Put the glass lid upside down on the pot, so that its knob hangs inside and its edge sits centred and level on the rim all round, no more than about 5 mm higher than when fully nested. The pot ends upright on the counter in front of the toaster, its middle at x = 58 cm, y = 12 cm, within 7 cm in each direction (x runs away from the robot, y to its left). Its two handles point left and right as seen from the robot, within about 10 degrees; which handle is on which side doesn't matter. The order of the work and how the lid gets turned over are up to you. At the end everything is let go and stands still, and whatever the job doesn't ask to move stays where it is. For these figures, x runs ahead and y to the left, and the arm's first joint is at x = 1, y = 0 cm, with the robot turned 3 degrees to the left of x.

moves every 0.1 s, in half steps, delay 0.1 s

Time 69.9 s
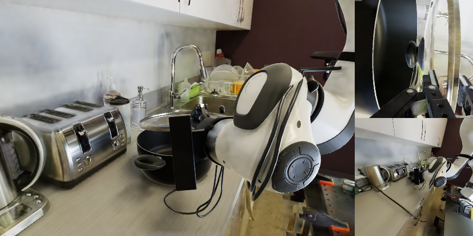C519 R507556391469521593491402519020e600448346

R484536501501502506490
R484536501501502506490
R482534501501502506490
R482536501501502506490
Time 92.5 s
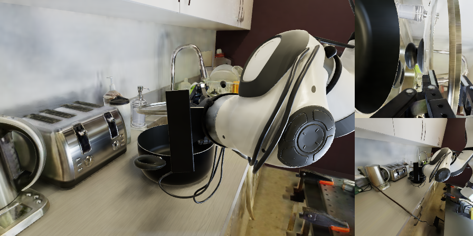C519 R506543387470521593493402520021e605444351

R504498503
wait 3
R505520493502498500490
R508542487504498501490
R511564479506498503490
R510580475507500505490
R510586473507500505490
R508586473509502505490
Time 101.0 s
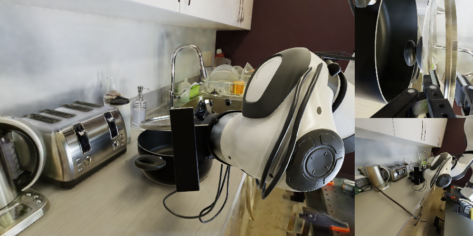C519 R508551384472525593492403524018e603446349

R485446520512494504490
R484456514514494504490
R482458513514494504490
R480454513513496506490
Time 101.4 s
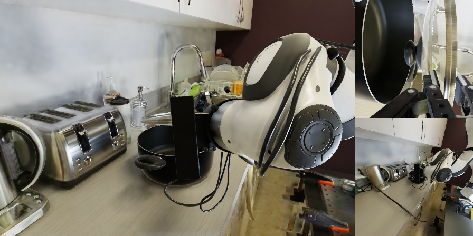C519 R508549385472527592491404525018e606444352

R482456511511498506490
R489464508509500505490
R493474503506500503490
R494486497
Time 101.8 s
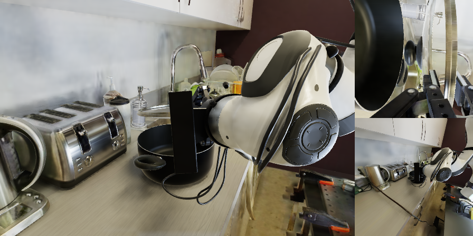C519 R507544387470522593493402521018e606443352

R497494495
R497500495
hold
hold
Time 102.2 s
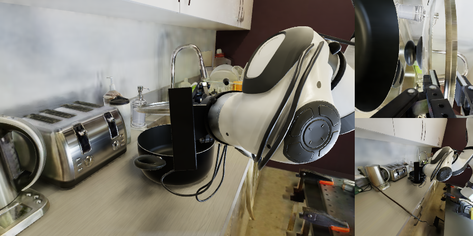C519 R506543387469521593494402520018e607443353

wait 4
R500504500
R497524504
R497546508
R494566513502500500490
R492582515
R490568513
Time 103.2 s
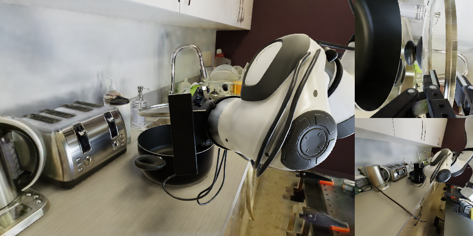C519 R507546388470520593492402519018e605444351

R488564512
R486558512499500506490
R486550512497500506490
R488548510497500506490
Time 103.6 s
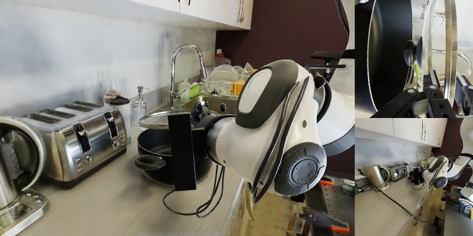C519 R506554389470519593491402517018e600448348

R490546511497500506490
R493538509497500506490
R495536507497500506490
R495536507495500505490
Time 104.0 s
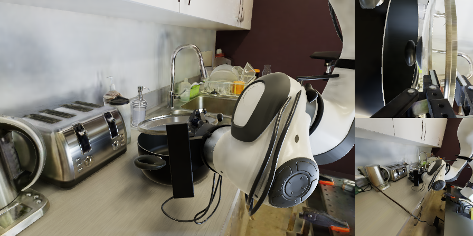C519 R506558389470518594491402516018e596450346

R495532505495500507490
R497534506495500505490
R497536506495500505490
R497534506495500505490
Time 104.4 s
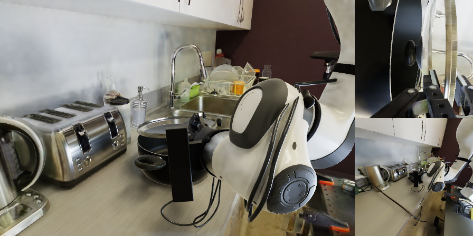C519 R505560389470518594491402516018e595451345

R497530508495500505490
R497524508495500505490
R499520508495500505490
R499520508495500505490
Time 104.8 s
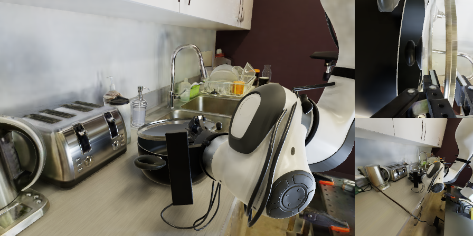C519 R505561389470518594491402516018e594452345

R499520506495500505490
R501518506
R502512502
R502506500
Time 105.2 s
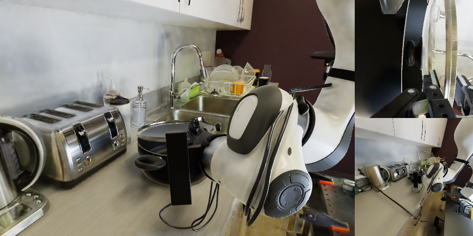C519 R505563390469519593493402518018e593452345

R503502496
R503502496
hold
hold
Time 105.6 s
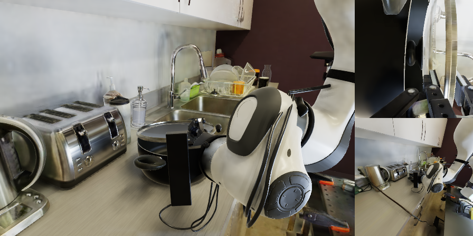C519 R505564390469519593494402518018e593453345

hold
hold
hold
R501498504492500497514
R501496504486500496500
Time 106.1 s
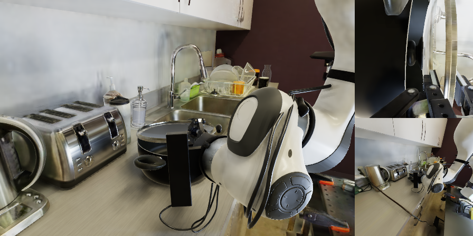C519 R505564390469519593494402518018e593452345

R501494506479500493511
R503492507473500490505
R505488507472500487505
R511484508470500487508
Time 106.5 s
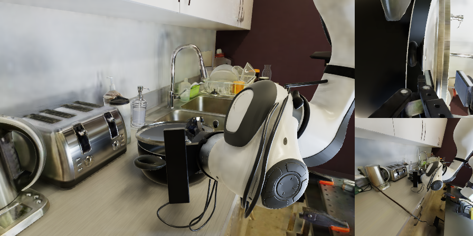C519 R503564390469525592493403525029e594451347

R517490507470502485517
R524496504468502485510
R526500500468502485509
R527504496466502485500
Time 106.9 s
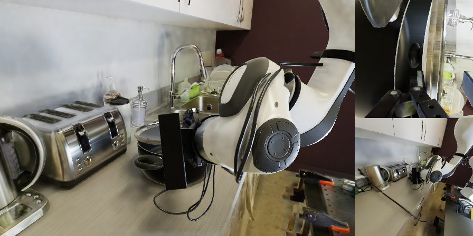C519 R502563392470536588490407535045e598448352

R525504494466500485500
R524504492466500485500
R524504490466500485500
R524504490468500487500
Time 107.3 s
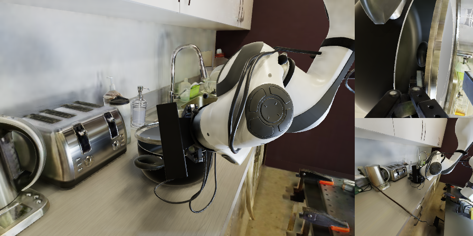C519 R502564392472548583486412546046e601445356

R522504487468500487500
R520504487466498487500
R520504487466498487500
R518502487465498489500
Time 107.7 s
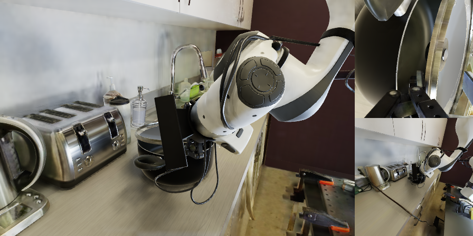C519 R503565392475559577482419556046e604444359

R518502487465498489500
R519500485465498489500
R517498484473498492500
R514496486481498495500
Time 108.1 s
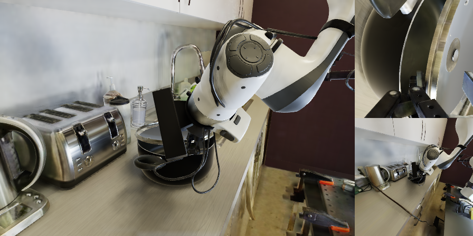C519 R503566392478569569479428566046e606443361

R514496486486498496500
R514498486486498496500
R514498486486498496500
R512496486488498498500
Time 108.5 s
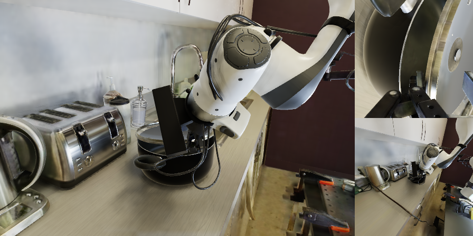C519 R504566392479571567478430567046e607442362

R510494489490498498500
R509492493494498499500
R507496495
R503498496
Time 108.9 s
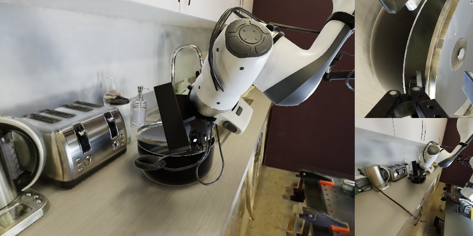C519 R505565390479574564477433570046e609441363

hold
R498504500
R496502499
R496502499
R496502499
R496502501
R496502501
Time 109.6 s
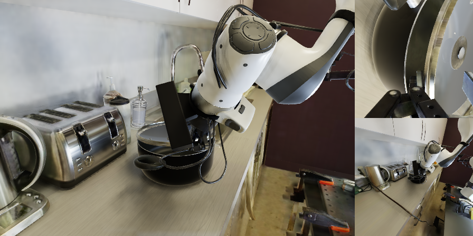C519 R506565390479575563476433571046e610441363

R496502501
R496502501
R496502501
R496502501
R496502501
R496502501
R496502501
R496502501
R495500503
R495498503
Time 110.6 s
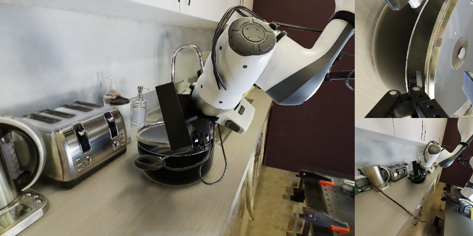C519 R506565390479575563476433571046e610441363

hold
hold
hold
hold
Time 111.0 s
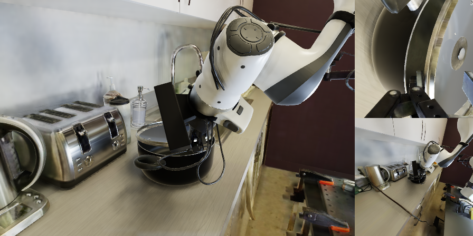C519 R505565390479574564476433570046e609441363

hold
R502500500506500503500
R502498498512500504500
R502496498515500506500
R499496496519498509500
R495496495521498509500
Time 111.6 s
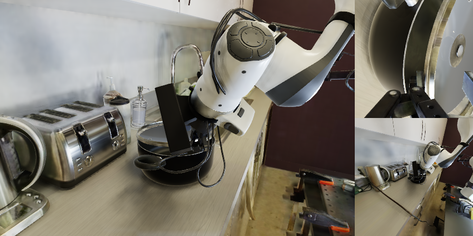C519 R506565390480572567477430568046e609441362

R495496495523496510500
R495494495523496510500
R493494495522496512500
R491494495521496511500
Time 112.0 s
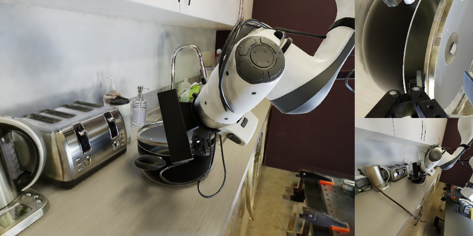C519 R506565390479565573480424561046e607442360

R491494495521496511500
R491494493517494509500
R491494491515494508500
R491496491511494508500
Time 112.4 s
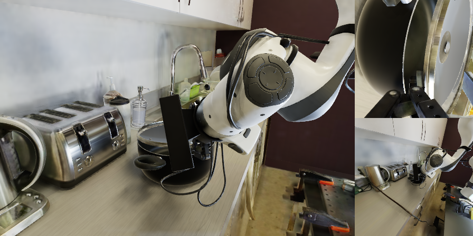C519 R507564390477558578482418555046e606443358

R492496489509494507500
R492496489507494505500
R491496491507494505500
R491496493505494505500
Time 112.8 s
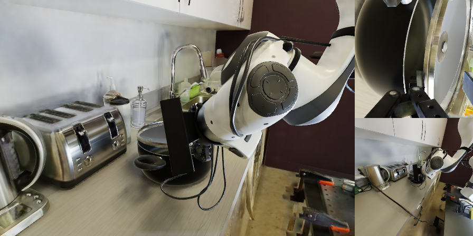C519 R507564389477555580483417552046e605443357

R493498493505494505500
R493498493503494505500
R493498493503494505500
R495498495503496505500
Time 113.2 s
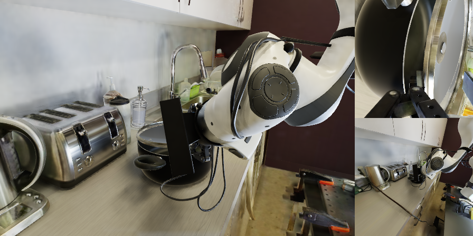C519 R506564389476554580483416551046e605443357

hold
hold
R504502503
R504502503
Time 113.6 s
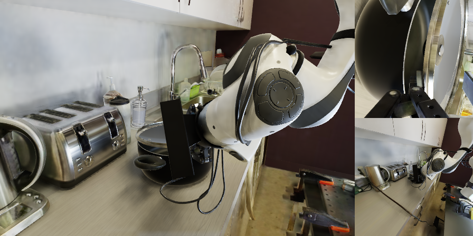C519 R505563388473552581484415550046e604444357

R504502503
R504502503
R504502503
R504500503
R504500503
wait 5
R500498500498500500460
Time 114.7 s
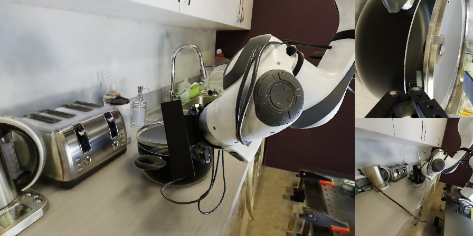C519 R506564388474552581483415550046e604444357

R500498500498500500460
R500498500498500500460
R500498500498500500469
R500498498498500500484
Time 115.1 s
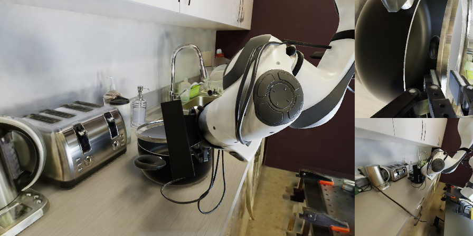C519 R506564389474553581484415550015e604444357

R500498498498500500486
R500498498498500500486
R500498498498500500486
hold
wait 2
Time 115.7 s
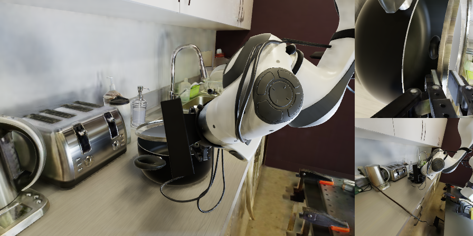C519 R506563389474553581484415550014e605444357

R503502496
R503502496
R503502496
R503502496
R503502496
R502502498
R502502498
R502502498
R502502498
R502502498
R502502498
R502502498
R502504498
hold
R503506492500500500490
R506508489502500500490
R506512485
R507512481504500501490
R507514481
R507514483506502503490
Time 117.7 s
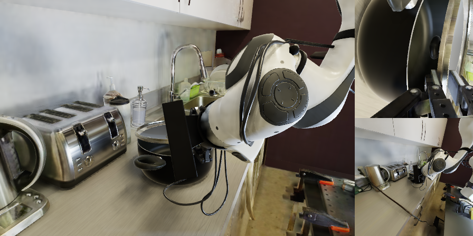C519 R506564387473553580482415550014e605443357

R504514488507504505490
R503514492509504505490
R501516494509504505490
R501518496509506505490
